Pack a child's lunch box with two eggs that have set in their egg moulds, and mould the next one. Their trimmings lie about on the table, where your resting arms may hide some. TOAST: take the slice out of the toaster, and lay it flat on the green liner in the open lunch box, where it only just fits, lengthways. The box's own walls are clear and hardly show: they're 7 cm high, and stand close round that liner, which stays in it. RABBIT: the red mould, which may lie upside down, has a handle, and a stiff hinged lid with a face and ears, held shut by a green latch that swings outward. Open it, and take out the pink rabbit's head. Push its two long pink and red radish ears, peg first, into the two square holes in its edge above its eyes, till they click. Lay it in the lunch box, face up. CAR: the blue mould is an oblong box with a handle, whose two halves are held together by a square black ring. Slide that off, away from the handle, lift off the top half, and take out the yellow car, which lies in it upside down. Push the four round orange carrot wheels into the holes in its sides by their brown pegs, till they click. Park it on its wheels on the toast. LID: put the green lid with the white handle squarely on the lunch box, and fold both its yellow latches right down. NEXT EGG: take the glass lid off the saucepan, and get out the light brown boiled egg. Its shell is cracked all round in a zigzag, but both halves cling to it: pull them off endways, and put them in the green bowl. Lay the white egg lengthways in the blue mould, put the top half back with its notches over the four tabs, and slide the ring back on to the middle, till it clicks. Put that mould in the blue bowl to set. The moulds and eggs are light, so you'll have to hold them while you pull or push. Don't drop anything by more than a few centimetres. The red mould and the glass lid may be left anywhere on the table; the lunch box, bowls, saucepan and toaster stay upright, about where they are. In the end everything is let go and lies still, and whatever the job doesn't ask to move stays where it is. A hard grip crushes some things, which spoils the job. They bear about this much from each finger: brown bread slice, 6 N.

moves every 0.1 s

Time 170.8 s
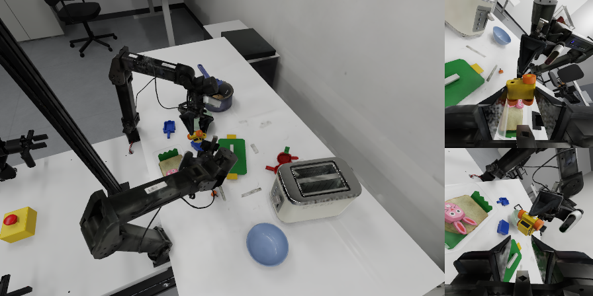C550 R483654380473529592542418538038 L480650388509543410433436463054

R494472494518504505500 L490451493488500484490
R494469494520505506500 L491455493487500483490
R495469494520505506500 L494461494487500482490
R497473495518505506500 L498478497492500488490
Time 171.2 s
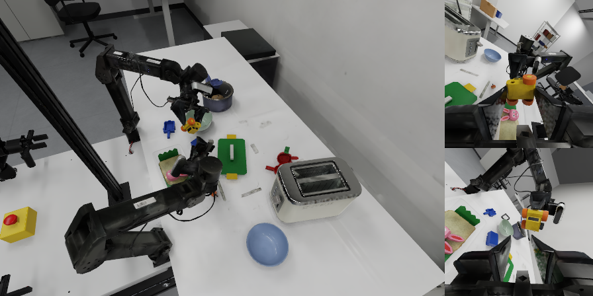C550 R479645378475505597549415517038 L477636386516527405422445471054

R499478496514505505500 L501489499497500494490
R501483497511505504500 L501496500
R502486498510505503500 L501498500
R504490499507505502500 L501497500
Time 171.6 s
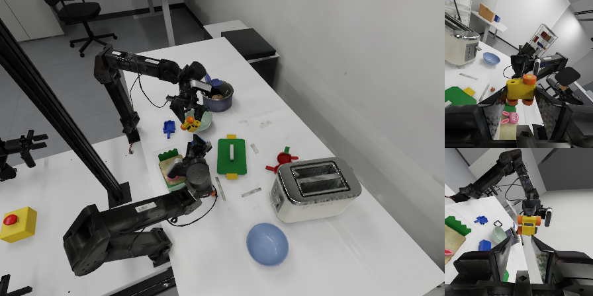C550 R477640376475492597553415506038 L477635385516525405421446472054

R504489499509505503500 L501497500
R504489498511506504500 L501498500
R503487497513506505500 L501498500
R504487498511505503500
